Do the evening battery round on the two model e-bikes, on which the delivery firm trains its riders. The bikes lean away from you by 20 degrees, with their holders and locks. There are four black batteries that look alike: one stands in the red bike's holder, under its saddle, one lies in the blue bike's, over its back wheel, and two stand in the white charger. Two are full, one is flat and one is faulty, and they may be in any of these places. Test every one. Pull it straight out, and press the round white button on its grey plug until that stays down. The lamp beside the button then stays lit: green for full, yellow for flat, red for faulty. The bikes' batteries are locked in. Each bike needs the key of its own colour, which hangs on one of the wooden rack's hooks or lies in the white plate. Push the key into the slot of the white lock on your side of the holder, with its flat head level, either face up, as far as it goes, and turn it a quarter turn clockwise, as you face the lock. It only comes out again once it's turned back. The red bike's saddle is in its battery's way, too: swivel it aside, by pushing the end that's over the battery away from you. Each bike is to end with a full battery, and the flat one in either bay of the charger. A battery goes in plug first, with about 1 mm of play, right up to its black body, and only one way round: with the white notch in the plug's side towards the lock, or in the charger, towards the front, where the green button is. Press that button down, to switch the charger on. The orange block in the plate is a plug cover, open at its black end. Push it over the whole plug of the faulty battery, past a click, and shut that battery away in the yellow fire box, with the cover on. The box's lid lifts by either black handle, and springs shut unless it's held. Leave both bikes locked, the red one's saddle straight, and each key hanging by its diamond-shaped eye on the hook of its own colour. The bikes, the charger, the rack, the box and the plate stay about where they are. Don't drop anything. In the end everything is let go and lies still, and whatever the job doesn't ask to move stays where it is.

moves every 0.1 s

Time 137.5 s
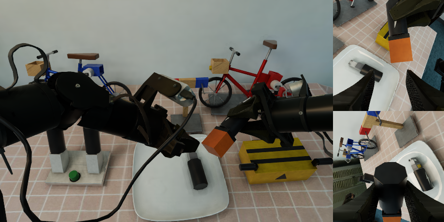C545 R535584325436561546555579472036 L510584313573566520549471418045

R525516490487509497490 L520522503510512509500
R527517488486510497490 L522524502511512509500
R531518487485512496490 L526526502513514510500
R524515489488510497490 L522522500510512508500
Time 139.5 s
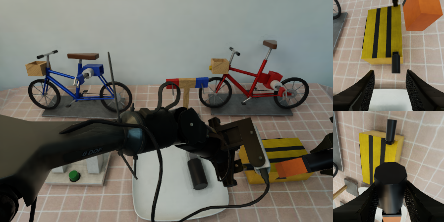C545 R579600309479592534518538409036 L540607317565572523509523403045

R512508486493507498490 L499504495
R511507487494506498490 L498504496
R511507487494507498490 L498504496
R510507488494506498490 L498503497
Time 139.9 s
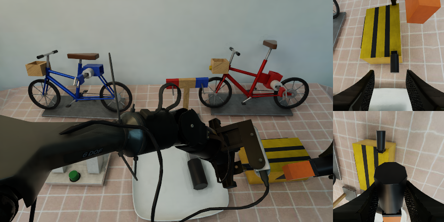C545 R582600307483593532512534407036 L539608316565573522508523403045

R509507488495505498490 L499502498
R508507489495504498490
R508507489495504499490
R507507489495504499490
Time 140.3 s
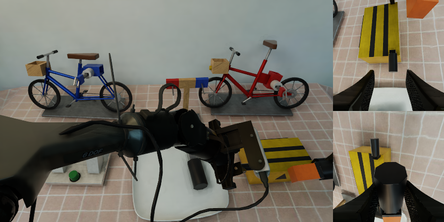C545 R585601305486594530508531405036 L539608315564573522507522403045

R505506490496503499490
R502506492496501499490
R501505493497500500490
R500505494497500500490
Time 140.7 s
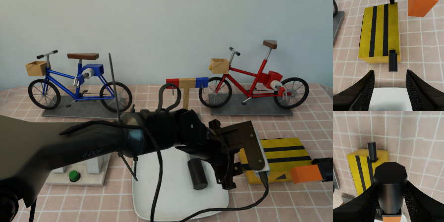C545 R586601304488595529506530405036 L539608315564573522507522403045

R500504494
R499504494
R499504495
R499503496
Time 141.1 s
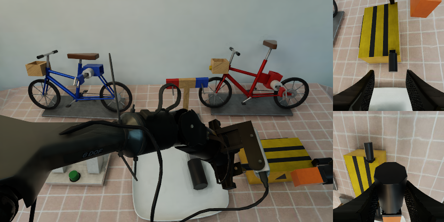C545 R586602303487595527506528404036 L539608315564573522507522403045

R500502499
R499501500
R499500500
hold
L506508500
L511514501499500501500
